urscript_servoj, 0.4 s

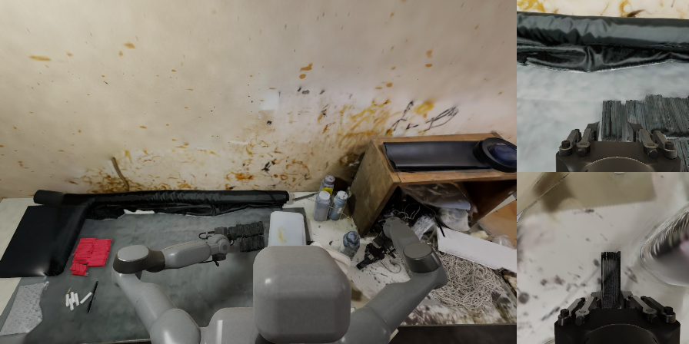R joints 27 32 -111 50 10 42 -46, 443 -556 22, -8 11 -99, 87 50 -1, 26. L joints -15 -46 81 -96 -116 1 -53, 580 194 87, 64 6 -77, 9 -100 0, 42. Camera -113 36 1359, 67 -2 -75, -3 -100 1
servoj([0.4650, 0.5559, -1.9315, 0.8743, 0.1789, 0.7314, -0.8003]) # right
rq_move(180) # right
servoj([-0.2534, -0.8039, 1.4199, -1.6671, -2.0282, 0.0154, -0.9164]) # left
rq_move(134) # left

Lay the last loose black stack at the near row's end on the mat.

servoj([0.6665, 0.4663, -1.9339, 0.9866, 0.1897, 0.7233, -0.9698]) # right
rq_move(255) # right
servoj([-0.2856, -0.8190, 1.4196, -1.7015, -2.0218, 0.0721, -0.9080]) # left
rq_move(133) # left
